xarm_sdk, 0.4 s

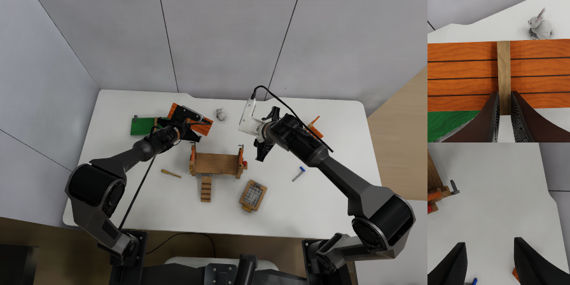R 333 -106 240, 40 8 -91, 89 -28 36, 39. L 419 148 132, 64 -23 -73, -40 -91 -7, 10. Camera -32 36 968, 42 1 -91, 4 -100 1
right.set_servo_cartesian([333.3, -106.5, 239.7, 158.4, -10.5, 76.4])
right.set_gripper_position(334)
left.set_servo_cartesian([418.7, 148.3, 132.0, -174.6, -42.7, -27.6])
left.set_gripper_position(82)

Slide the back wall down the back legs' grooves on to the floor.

right.set_servo_cartesian([337.5, -102.3, 255.1, 165.1, -19.2, 64.9])
right.set_gripper_position(335)
left.set_servo_cartesian([417.4, 86.0, 158.5, -177.9, -52.1, -36.9])
left.set_gripper_position(0)
